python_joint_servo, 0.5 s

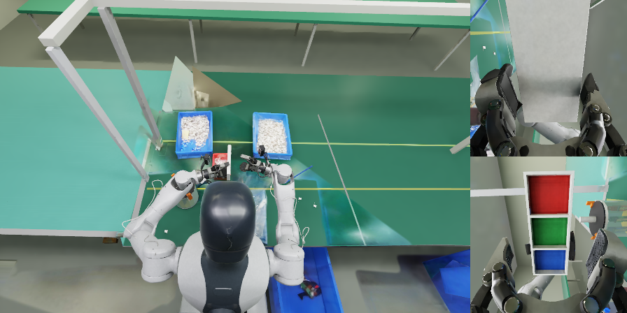R joints -49 -74 84 -84 16 25 66, 533 -66 386, 34 94 -1, 0 -1 -100, 98. L joints 47 -53 -50 -98 -50 9 -32, 483 4 389, 35 -94 0, 0 0 100, 78. Camera -108 -20 1408, 55 -1 -84, 2 -100 2
right.servo_j([-0.863, -1.300, 1.463, -1.466, 0.287, 0.433, 1.160])
right.gripper.move(0.098)
left.servo_j([0.816, -0.925, -0.867, -1.707, -0.870, 0.157, -0.566])
left.gripper.move(0.078)

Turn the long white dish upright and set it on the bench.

right.servo_j([-0.821, -1.357, 1.419, -1.416, 0.266, 0.428, 1.116])
right.gripper.move(0.096)
left.servo_j([0.814, -0.925, -0.864, -1.701, -0.872, 0.153, -0.570])
left.gripper.move(0.037)
